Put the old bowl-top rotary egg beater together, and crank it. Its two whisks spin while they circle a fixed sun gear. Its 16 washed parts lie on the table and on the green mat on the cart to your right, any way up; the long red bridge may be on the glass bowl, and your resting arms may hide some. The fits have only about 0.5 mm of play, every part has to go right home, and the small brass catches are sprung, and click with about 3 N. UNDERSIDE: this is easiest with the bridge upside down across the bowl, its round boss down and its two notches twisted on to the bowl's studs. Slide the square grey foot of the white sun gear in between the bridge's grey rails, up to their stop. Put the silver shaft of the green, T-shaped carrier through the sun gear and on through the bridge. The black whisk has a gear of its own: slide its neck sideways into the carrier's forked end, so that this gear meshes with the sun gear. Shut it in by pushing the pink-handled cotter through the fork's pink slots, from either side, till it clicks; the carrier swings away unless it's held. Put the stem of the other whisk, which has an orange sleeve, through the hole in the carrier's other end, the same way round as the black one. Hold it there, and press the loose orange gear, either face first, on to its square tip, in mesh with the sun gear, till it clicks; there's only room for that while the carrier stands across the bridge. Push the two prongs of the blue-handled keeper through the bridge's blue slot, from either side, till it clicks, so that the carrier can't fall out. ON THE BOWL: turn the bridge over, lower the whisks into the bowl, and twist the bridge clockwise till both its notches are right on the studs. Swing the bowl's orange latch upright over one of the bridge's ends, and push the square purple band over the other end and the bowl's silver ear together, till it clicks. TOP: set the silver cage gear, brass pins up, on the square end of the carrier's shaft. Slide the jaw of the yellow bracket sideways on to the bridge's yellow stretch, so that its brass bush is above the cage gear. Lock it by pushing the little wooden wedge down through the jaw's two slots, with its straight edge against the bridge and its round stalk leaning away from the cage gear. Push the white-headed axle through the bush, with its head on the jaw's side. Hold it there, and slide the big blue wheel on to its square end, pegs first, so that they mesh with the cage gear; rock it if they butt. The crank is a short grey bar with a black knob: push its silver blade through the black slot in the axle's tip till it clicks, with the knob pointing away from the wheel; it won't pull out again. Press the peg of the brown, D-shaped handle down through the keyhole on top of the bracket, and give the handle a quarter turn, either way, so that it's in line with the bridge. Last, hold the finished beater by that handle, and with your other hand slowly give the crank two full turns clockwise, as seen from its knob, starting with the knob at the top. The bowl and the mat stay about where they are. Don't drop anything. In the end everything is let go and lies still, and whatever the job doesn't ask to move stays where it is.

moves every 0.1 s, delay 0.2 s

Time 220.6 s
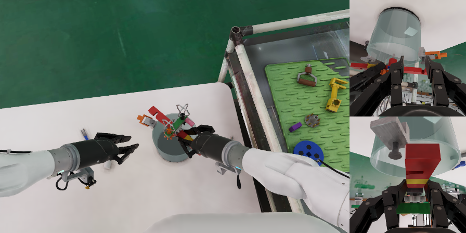C567 R504725328447571547433498426025e592620250 L464720320550575542428510568033e395595250

L480512498499494499500
L475515500500492500500
L466521498499489500500
L479513498499492500500
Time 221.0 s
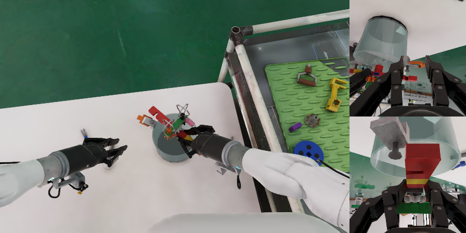C567 R504725328447571547433498426025e592620250 L451726319545575548420510559033e389601243

L480513499500492500500
L476516500501490500500
L466524497501488500500
L477516497500492500500
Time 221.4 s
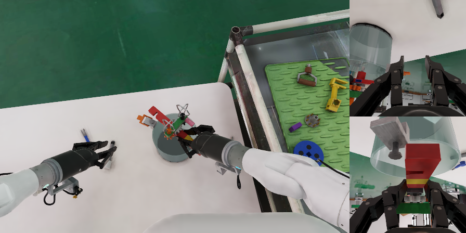C567 R504725328447571547433498426025e592620250 L442732320539575554414510549033e383610235

L478516499500491501500
L476517503502489501500
L471525497501487501500
L469527498502486503500
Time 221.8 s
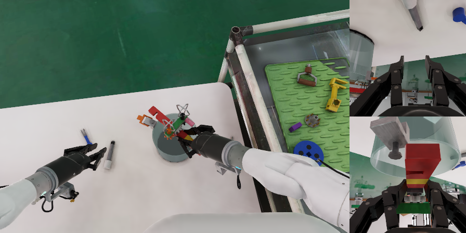C567 R504725328447571547433498426025e592620250 L434737320532574559408508539033e380621225

L474524501503485503500
L484521498501489502500
L490518500501489502500
L490514505502488502500
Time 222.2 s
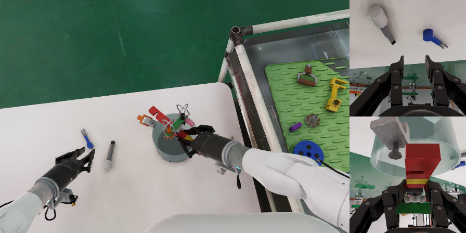C567 R504725328447571547433498426025e592620250 L421747320516573566402503520033e385640210

L494516501501489502500
L497510501500493501500
L499508502500496500500
L499508503501497499500
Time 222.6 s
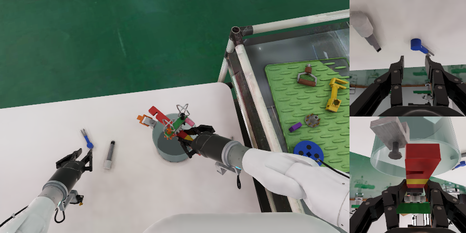C567 R504725328447571547433498426025e592620250 L418751322505572569400500507033e392650206

L501509502500497499500
L503508502500497499500
L501507504501497500500
L501506505501497500500
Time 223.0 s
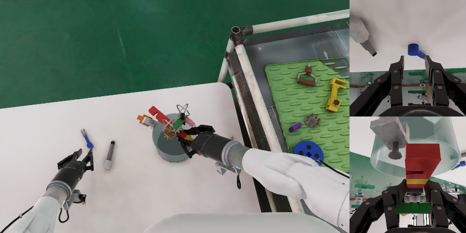C567 R504725328447571547433498426025e592620250 L417754323502572570400500502033e396654205

L502507501
L502504501
L501501501
L503499501
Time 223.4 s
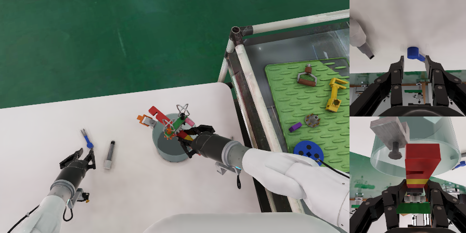C567 R504725328447571547433498426025e592620250 L416757324499571570400500499033e399657206

L503498502
L503499502
L503499501
L503499501
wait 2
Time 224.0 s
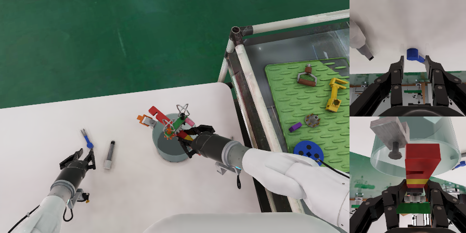C567 R504725328447571547433498426025e592620250 L417757324499571570400500499033e400657206

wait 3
L501501503
L502502506
L502504509
L502506508
L501507507
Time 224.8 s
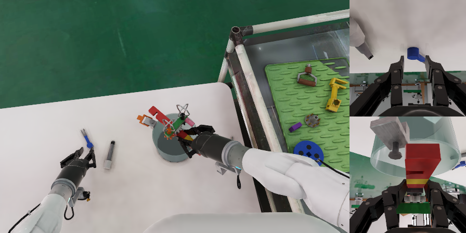C567 R504725328447571547433498426025e592620250 L417758326499571570400501498033e401657207

L501504504
L501503504
L501505504
L501505505
